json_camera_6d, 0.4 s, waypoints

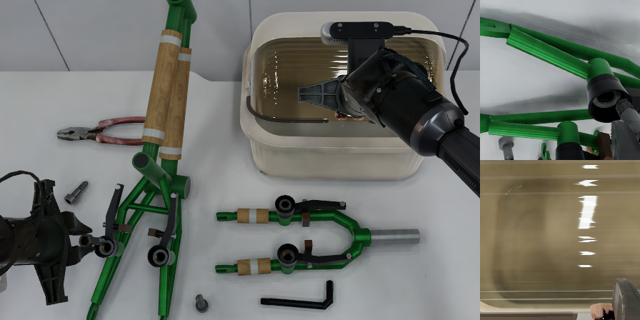R 167 -93 790, 7 -5 100, 100 1 -7, 9. L -232 119 782, 32 15 93, -19 -96 22, 20. Camera 852, -5 -54 -84
{"right": {"position": [0.167, -0.093, 0.790], "rotation": [0.006, -0.999, -0.051, 0.997, 0.010, -0.071], "gripper": 0.009}, "left": {"position": [-0.232, 0.119, 0.782], "rotation": [-0.929, 0.246, 0.278, -0.188, -0.957, 0.222], "gripper": 0.020}}

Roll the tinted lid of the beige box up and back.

{"right": {"position": [0.167, -0.093, 0.790], "rotation": [0.006, -0.999, -0.052, 0.997, 0.009, -0.071], "gripper": 0.003}, "left": {"position": [-0.232, 0.119, 0.782], "rotation": [-0.928, 0.246, 0.278, -0.187, -0.957, 0.223], "gripper": 0.015}}
